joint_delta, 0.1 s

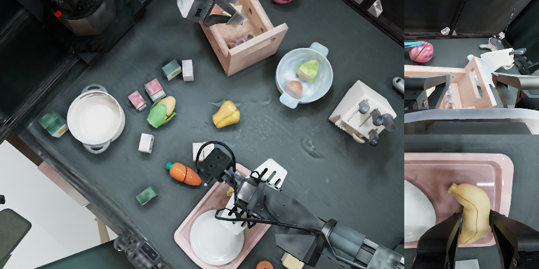R joints 10 20 16 0 53 12, -78 -79 24, 1 -1 -100, 100 0 1, 30. L joints 23 -29 69 -33 -19 -6, 162 177 162, 50 -76 -41, -57 -65 51, 63. Camera -107 17 731, 9 9 -99, 66 -75 -1

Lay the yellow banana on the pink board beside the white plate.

R502499501500500504470 L498501495499502502500
